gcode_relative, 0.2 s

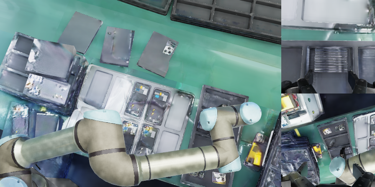R 374 -327 422, 47 0 -88, -2 100 -1, 88. L 669 -191 24, -7 20 -98, 94 33 0, 70. Camera 295 -78 1383, 22 15 -96, 58 -82 0

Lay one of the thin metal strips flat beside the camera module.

T2 G91 G1 X-0.3 Y0.5 Z0.3 A0.0 B0.0 C0.0 S70.5
